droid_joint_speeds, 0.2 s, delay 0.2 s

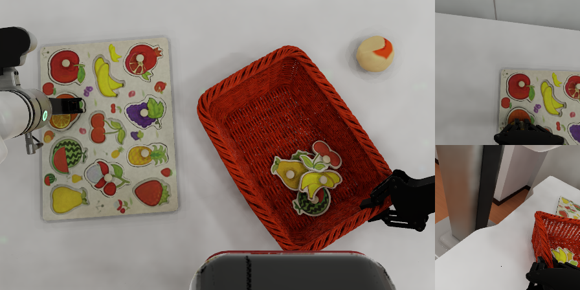R joints 15 76 -125 -72 -65 -73 40, 174 -174 80, -20 72 -67, 81 51 31, 14. L joints -38 -67 -22 -93 -48 40 107, 339 305 26, 23 2 -97, 8 -100 0, 12. Camera 139 39 851, 17 2 -99, 1 -100 -2

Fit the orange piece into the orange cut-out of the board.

[0.00, 0.00, 0.00, 0.00, 0.00, 0.00, 0.00, 0.84, 0.00, -0.01, 0.01, 0.03, 0.00, -0.02, 0.01, 0.99]
